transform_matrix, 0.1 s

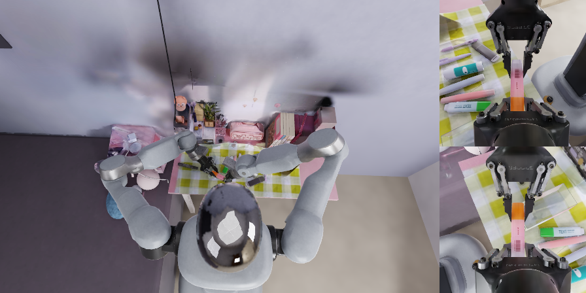R 371 3 117, 15 30 -94, 91 -42 0, 25. L 394 50 115, -25 -52 -82, -90 43 0, 25. Camera -94 15 1361, 47 2 -88, 4 -100 0
right matrix: 0.398 0.906 0.145 0.371 0.853 -0.423 0.305 0.003 0.338 0.003 -0.941 0.117; gripper: 0.025
left matrix: -0.349 -0.904 -0.245 0.394 -0.742 0.427 -0.518 0.050 0.573 0.001 -0.820 0.115; gripper: 0.025

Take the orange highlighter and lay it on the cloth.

right matrix: 0.400 0.905 0.146 0.371 0.852 -0.426 0.304 0.003 0.337 0.003 -0.941 0.117; gripper: 0.000
left matrix: -0.349 -0.904 -0.246 0.394 -0.741 0.427 -0.519 0.050 0.574 0.001 -0.819 0.115; gripper: 0.000
